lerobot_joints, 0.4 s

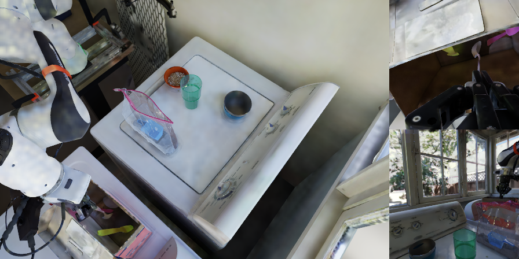R joints -23 39 -6 -65 11 113 -106, 710 -333 224, 19 3 -98, -94 29 -17, 2. Camera 1019 -249 984, -30 33 -89, 74 67 0
{"j1.pos": -23.3, "j2.pos": 38.7, "j3.pos": -5.9, "j4.pos": -64.6, "j5.pos": 11.2, "j6.pos": 112.6, "j7.pos": -106.1, "grip.pos": 2}

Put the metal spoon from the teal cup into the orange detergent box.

{"j1.pos": -22.6, "j2.pos": 40.4, "j3.pos": -5.8, "j4.pos": -65.5, "j5.pos": 10.6, "j6.pos": 115.3, "j7.pos": -106.1, "grip.pos": 0}
